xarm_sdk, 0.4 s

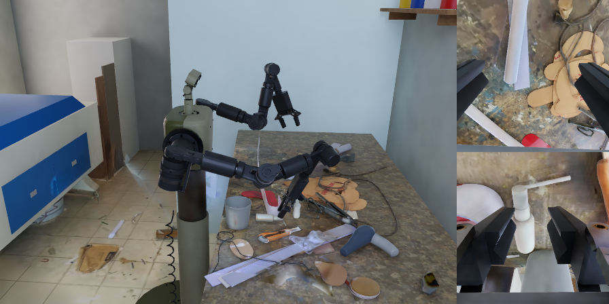R 470 -186 59, -40 11 -91, -5 -99 -10, 32. L 553 409 263, 38 0 -92, 76 -57 31, 78. Base. Camera 342 -1721 887, -6 94 -34, 100 6 0
right.set_servo_cartesian([470.4, -185.9, 58.7, -174.0, 24.1, -0.3])
right.set_gripper_position(346)
left.set_servo_cartesian([552.6, 409.0, 263.3, 161.3, -12.8, 57.2])
left.set_gripper_position(850)
base.move(0.0, 0.0, 0.0)

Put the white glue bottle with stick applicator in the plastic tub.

right.set_servo_cartesian([469.8, -175.5, 49.8, -173.8, 23.8, -0.1])
right.set_gripper_position(343)
left.set_servo_cartesian([552.7, 409.2, 263.3, 161.3, -12.8, 57.2])
